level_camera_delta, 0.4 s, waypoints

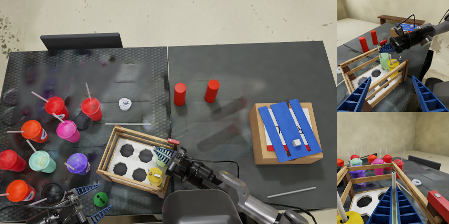R -50 1116 299, -85 8 52, 52 -2 85, 6. L -223 992 109, 78 34 52, 56 0 -83, 75. Camera 1308, -1 92 38, 100 1 0

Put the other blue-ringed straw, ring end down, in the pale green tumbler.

R500501499500500500518 L498509500498501503501
